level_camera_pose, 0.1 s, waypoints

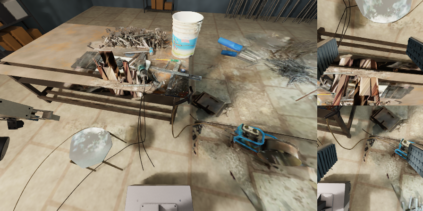R 518 239 106, -1 84 55, 100 0 1, 76. L -461 403 207, -1 96 28, -100 -1 -1, 76. Base. Head 0 56. Camera 697, 0 83 56, 100 0 0
R630560277499584555600500501076 L385601302499596528400499499076 B500500500 E500500

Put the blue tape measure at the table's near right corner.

B509495507
